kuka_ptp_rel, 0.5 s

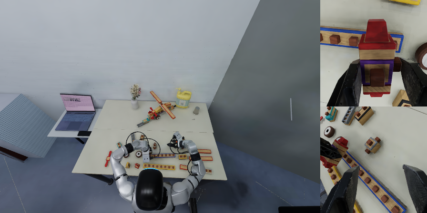R joints -55 -53 18 10 57 71 40, 346 -108 143, 32 73 -60, 66 -63 -41, 50. L joints -96 49 -96 9 4 -32 -60, 283 66 74, 2 -12 -99, -13 98 -12, 42. Camera -57 -44 1066, 65 2 -76, 3 -100 -1

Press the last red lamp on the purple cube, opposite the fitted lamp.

R: PTP_REL {A1 -0.12, A2 -0.16, A3 0.36, A4 0.17, A5 0.31, A6 -0.29, A7 -0.04}
R: GRIP(51.1)
L: PTP_REL {A1 0.87, A2 -1.70, A3 0.28, A4 2.05, A5 0.98, A6 -4.28, A7 -4.68}
L: GRIP(0.0)
